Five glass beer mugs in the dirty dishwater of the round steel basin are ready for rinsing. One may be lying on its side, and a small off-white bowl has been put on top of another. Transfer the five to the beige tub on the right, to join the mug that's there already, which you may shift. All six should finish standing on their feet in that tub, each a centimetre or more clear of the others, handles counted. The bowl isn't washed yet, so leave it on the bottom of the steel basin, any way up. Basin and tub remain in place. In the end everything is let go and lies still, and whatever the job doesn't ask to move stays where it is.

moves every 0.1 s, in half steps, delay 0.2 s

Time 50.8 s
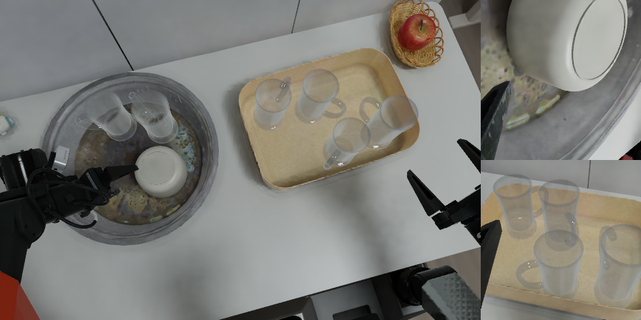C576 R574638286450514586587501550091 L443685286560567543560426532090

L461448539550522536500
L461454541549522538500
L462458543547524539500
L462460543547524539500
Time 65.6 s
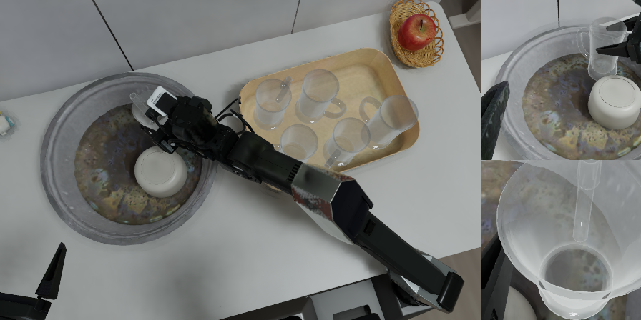C576 R455682320424543549554500584070 L429630254514530594599500485091

R501436504507500512490
R499446502507500512490
R499450504507500512490
R499454504505500510490
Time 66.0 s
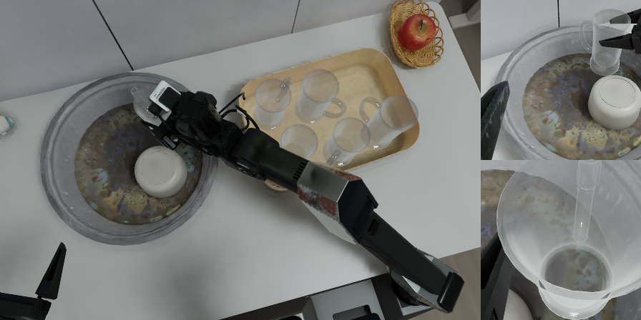C576 R456679321424542549555501584070 L429630254514530594599500485091

R501456504505500510490
R501470502504500507490
R502486501
hold
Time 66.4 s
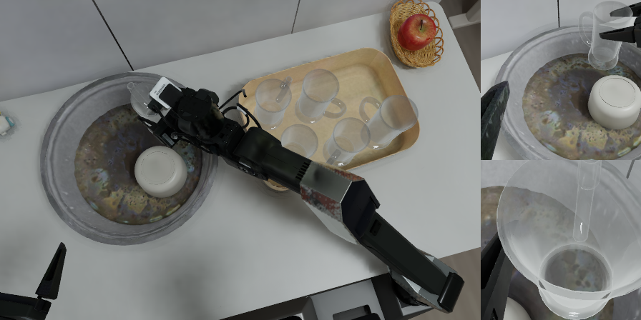C576 R455673322422536551555501584070 L429630254514530594599500485091

hold
hold
R510474501499500502490
R520446502498500506490
R553410510500498506490
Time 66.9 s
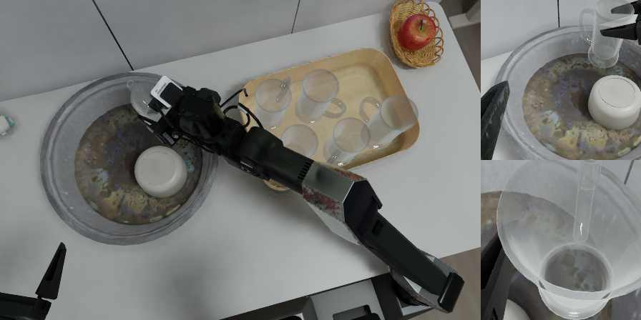C576 R456673321422537550554501584070 L429630254514530594599500485091

R578386517502496507490
R612384531504494501490
R628390540507494498490
R639410545508494494490
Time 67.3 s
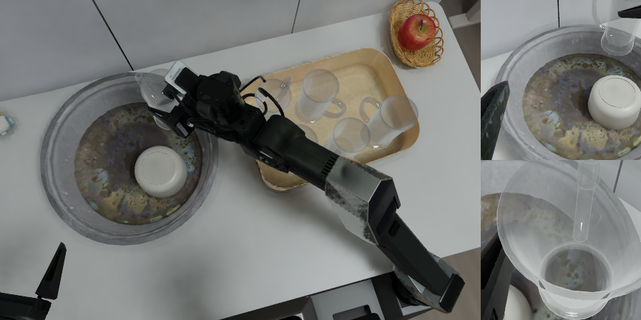C576 R467659323419537544549503587070 L429630254514530594599500485091

R641424544508494494490
R646438543508494494490
R646446543511494493490
R648456542511496493490
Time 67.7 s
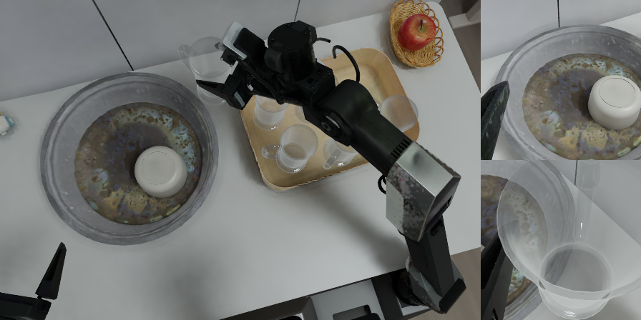C576 R492646331417539539541497591070 L429630254514530594599500485091

R648462542511496493490
R649472538512496495490
R649480538512498495490
R652496535510498495490
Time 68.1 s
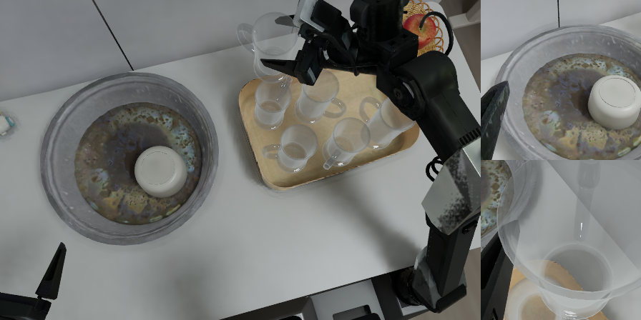C576 R518639337416540536534487593070 L429630254514530594599500485091

R650504534509496497490
R645530531502496499490
R638556528494496500490
R615600522477496501490
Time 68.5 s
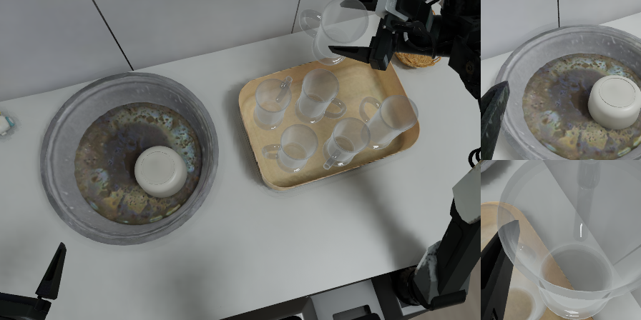C576 R545638341414538535527476593070 L429630254514530594599500485091

R596628520465496504490
R568644516461496505490
R547652518460496507490
R525634514469494507490
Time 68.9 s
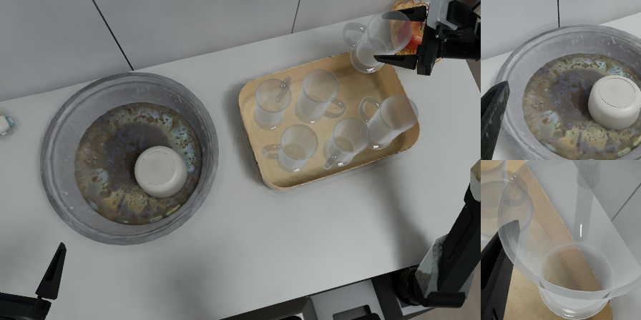C576 R564655344413541526522485596070 L429630254514530594599500485091

R514616510473494507490
R505588506482494505490
R502568501484496504490
R499550498488498505490
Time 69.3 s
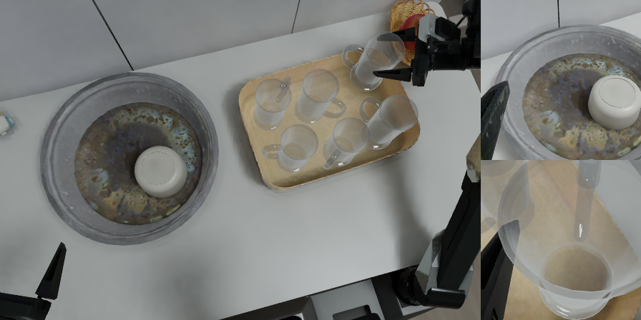C576 R567673346411542519519495598070 L429630254514530594599500485091

R497538495491500503490
R498530493493500504490
R497520491493500504490
R496510493493500504515
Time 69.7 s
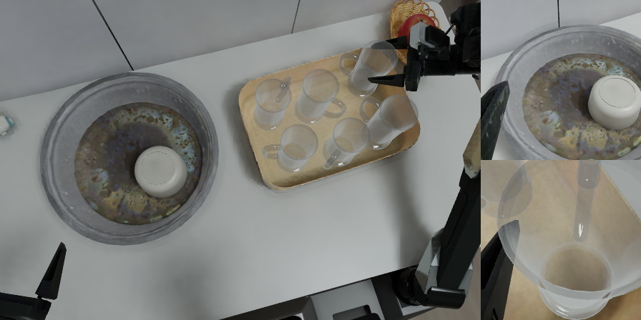C576 R568681347411542517518497598070 L429630254514530594599500485091

R497508491493500504515
R498508491493498502513
R498518491489500501500
R500524494487500500500
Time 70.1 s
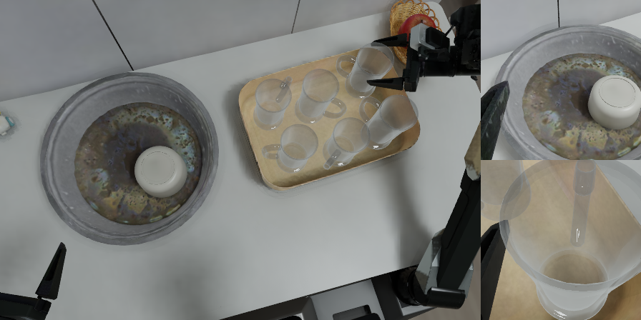C576 R567680347410541518518495598082 L429630254514530594599500485091

R500526494487500500500
R499522496489500501500
R501514498494500500500
R501508498
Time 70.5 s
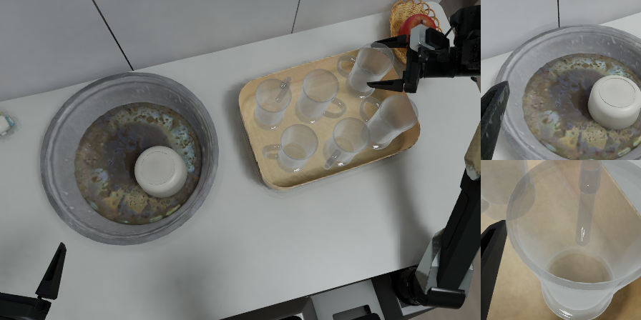C576 R567681347410541517518497598084 L429630254514530594599500485091

R501504498
hold
hold
hold
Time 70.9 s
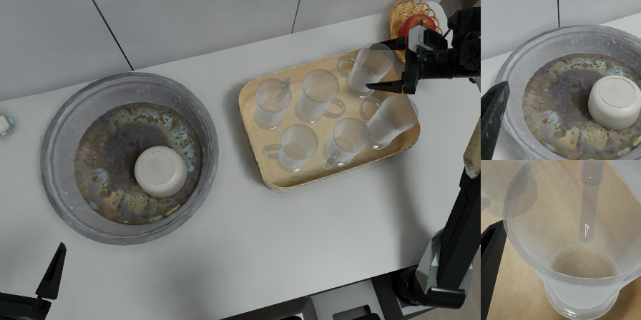C576 R567682346410541516518500598084 L429630254514530594599500485091

R507484498501500504500
R513470498501500511500
R523456501504502514500
R529452500504502516500
R528448498501506511500
R524450497498510506500
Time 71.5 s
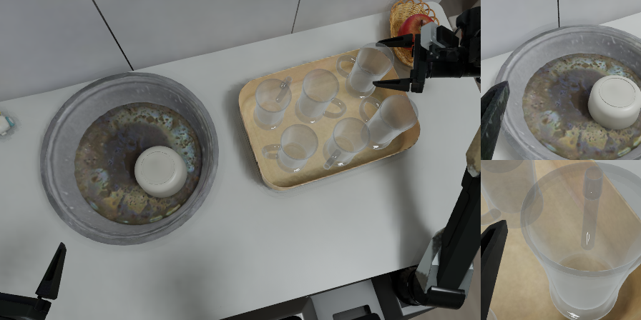C576 R570674345407532516517500599084 L429630254514530594599500485091

R517438478498514499508
R512420460500518494508
R507412442505520489500
R503410428509522490500
